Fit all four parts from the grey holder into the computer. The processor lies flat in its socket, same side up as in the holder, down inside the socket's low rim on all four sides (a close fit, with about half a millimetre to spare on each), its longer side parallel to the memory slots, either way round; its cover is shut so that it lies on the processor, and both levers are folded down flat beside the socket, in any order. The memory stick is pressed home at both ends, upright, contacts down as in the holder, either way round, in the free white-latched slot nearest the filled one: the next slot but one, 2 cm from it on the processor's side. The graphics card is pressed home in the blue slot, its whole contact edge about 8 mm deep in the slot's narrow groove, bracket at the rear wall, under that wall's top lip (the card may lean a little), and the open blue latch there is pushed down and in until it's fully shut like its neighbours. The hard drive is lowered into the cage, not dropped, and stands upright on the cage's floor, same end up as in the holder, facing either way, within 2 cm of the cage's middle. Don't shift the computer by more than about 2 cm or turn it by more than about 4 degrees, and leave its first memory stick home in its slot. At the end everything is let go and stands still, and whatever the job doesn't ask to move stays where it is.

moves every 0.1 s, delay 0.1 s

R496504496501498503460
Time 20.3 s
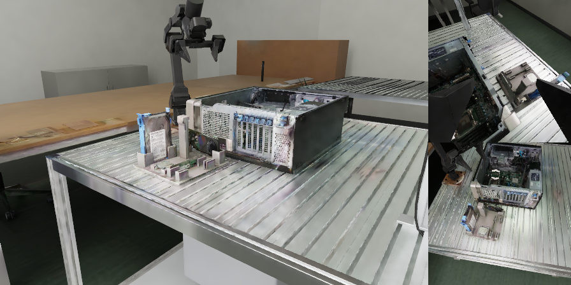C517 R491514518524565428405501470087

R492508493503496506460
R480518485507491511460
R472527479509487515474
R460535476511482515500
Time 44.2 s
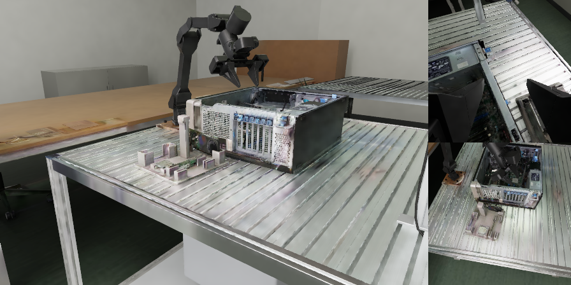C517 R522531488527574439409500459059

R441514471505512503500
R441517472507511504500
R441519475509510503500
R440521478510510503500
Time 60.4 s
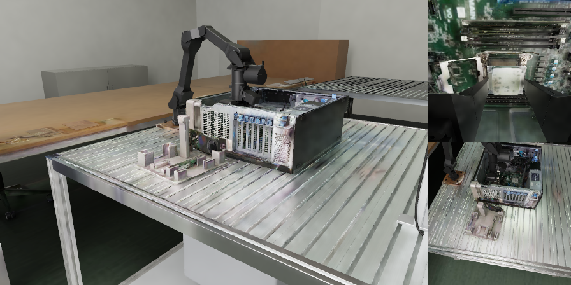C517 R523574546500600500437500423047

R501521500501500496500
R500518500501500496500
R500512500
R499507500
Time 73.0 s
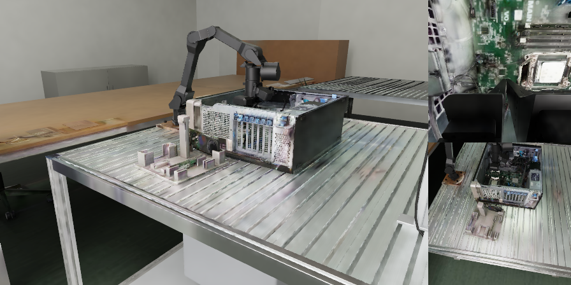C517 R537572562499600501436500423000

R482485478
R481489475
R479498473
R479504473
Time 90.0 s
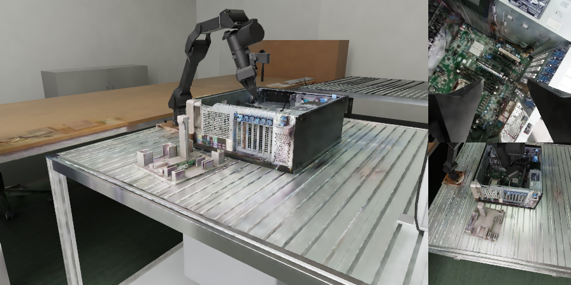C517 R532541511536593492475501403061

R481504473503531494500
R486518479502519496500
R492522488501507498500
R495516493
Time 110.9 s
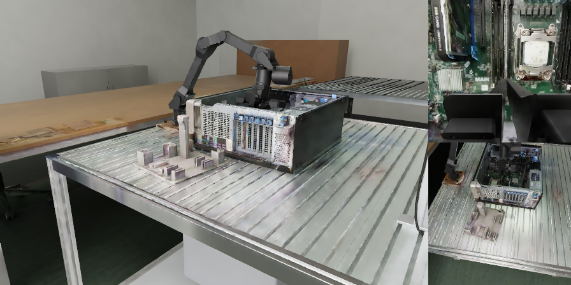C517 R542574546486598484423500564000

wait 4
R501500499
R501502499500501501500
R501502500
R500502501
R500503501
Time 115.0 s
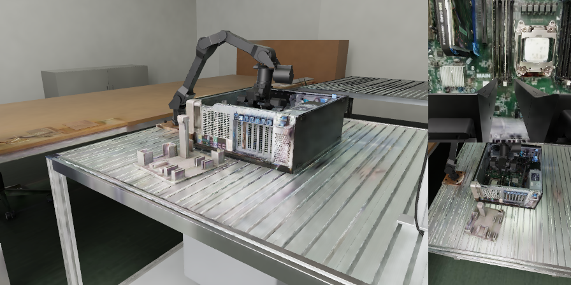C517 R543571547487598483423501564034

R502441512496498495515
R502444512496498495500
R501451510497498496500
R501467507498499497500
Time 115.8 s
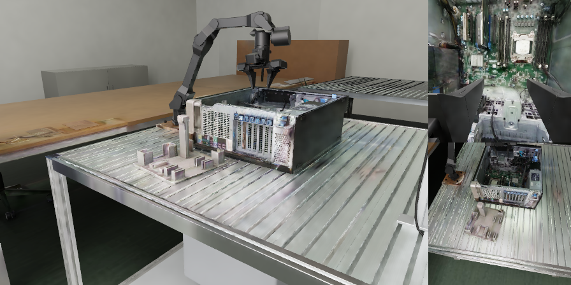C517 R545542553495597477422511561060

hold
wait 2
R497502499500495501460
R496503498501490501460
R490507496504479504460
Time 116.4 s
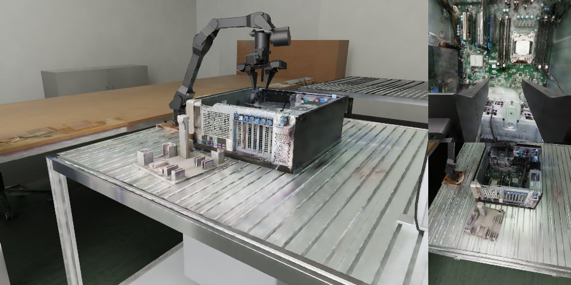C517 R544542553496597477420510559034

R487509495506470506477
R482513494507459506500
R479515493507453505500
R477519492507451505500
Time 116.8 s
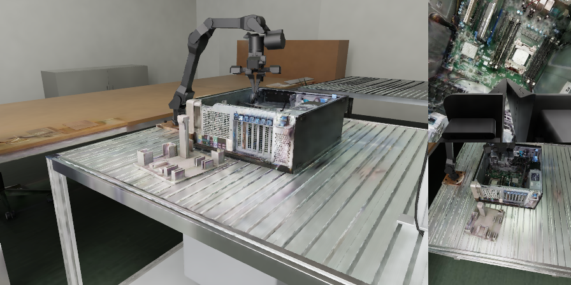C517 R538546551498599484402501517000

R477520492506451505500
R475526490506451505500
R474530488507452505500
R476537487506460504500
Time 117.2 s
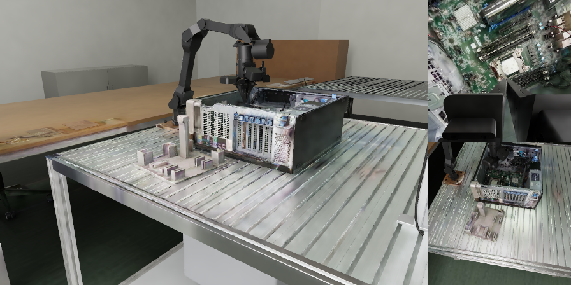C517 R528555547500600494413498451000

R479541487505468502500
R484544489503484501500
R489543489501494500500
R494532493
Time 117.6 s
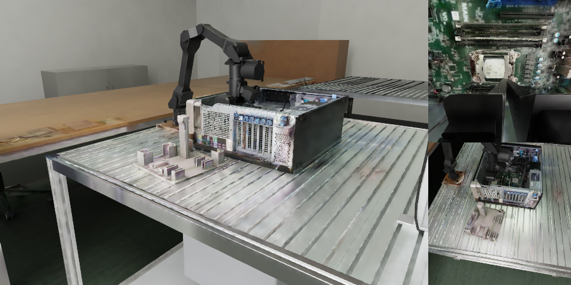C517 R520571543499600500436500423000

R496522495
R499514497
R499512499
R501509499
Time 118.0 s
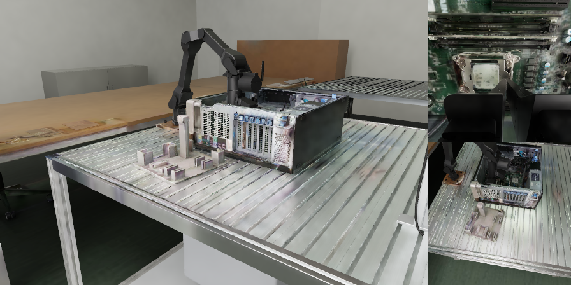C517 R519580541500600500436500423000

R500507500
R500504500
R500502500
hold
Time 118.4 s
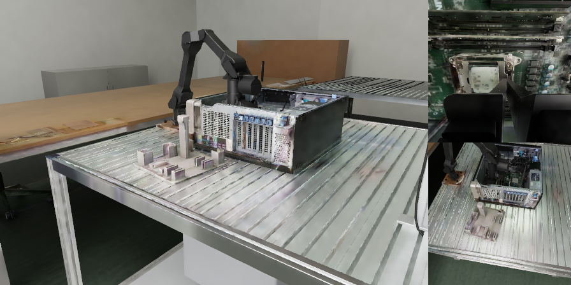C517 R519582541500600500436500423000

hold
R500496501
R501491502
R504477503500500500540
R506466503499500499540
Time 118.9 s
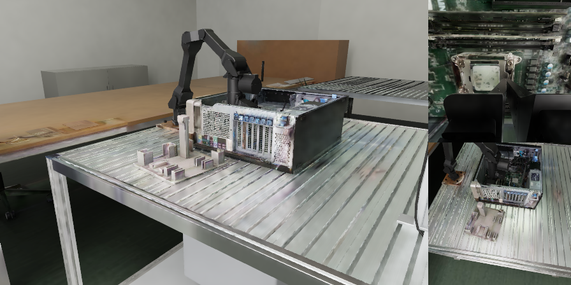C517 R519579541499600500437500423004

R508453504497500497540
R508447505497500496530
R509442505496500495512
R509441505496500494506
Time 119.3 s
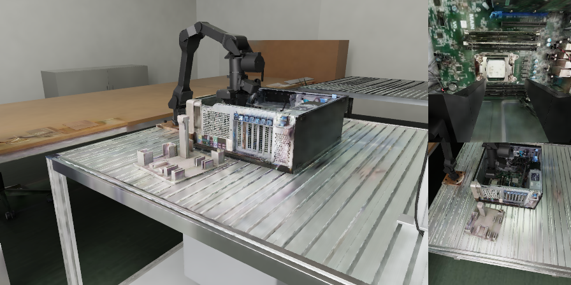C517 R522561543503600497437500423058

R508448504496500495500
R507456504497500496500
R504471503498500497500
R502481501
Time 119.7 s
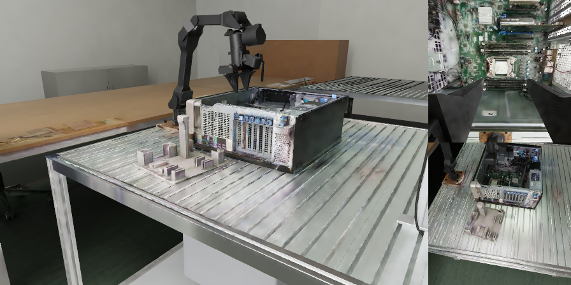C517 R525541545509599492437500423060

R501492500
R500497500
hold
hold
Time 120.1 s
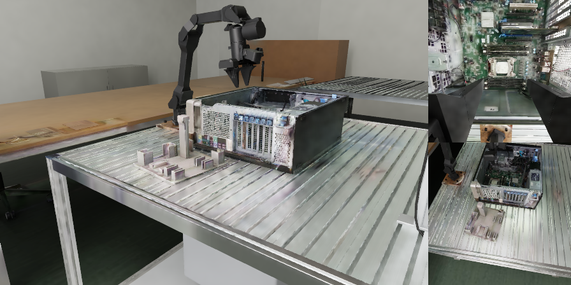C517 R526538545510599492437500423060

hold
hold
hold
hold
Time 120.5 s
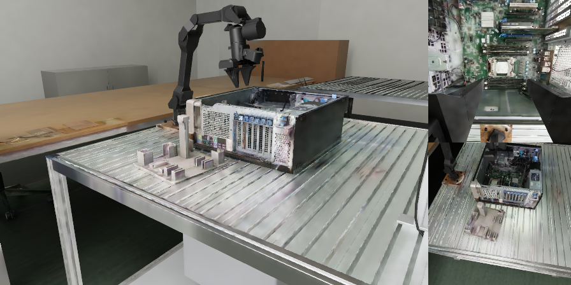C517 R526538545510599492437500423060

hold
hold
hold
hold
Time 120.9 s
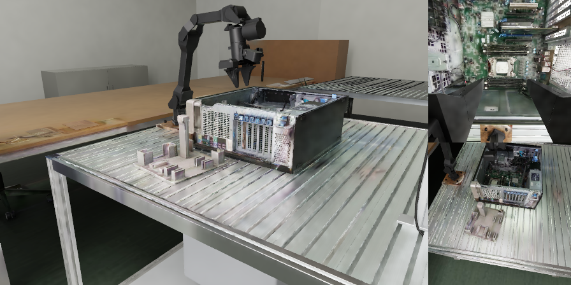C517 R526538545510599492437500423060

hold
hold
hold
hold
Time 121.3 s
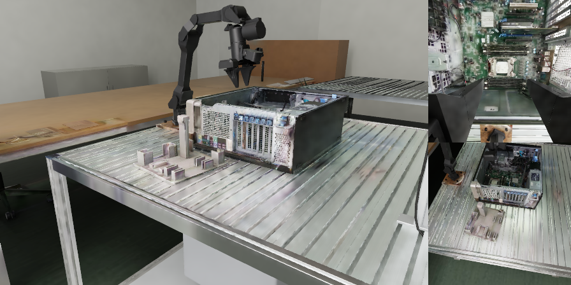C517 R526538545510599492437500423060

done
